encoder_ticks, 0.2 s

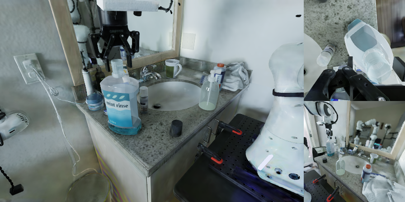R joints 47 -7 -13 -120 -2 114 45, 434 288 243, 0 0 -100, 19 98 0, 67. Camera 49 535 379, 61 -61 -50, -71 -70 -1
2586,1972,1899,685,2028,3341,2560,67

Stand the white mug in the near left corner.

2586,1975,1898,691,2030,3337,2557,66
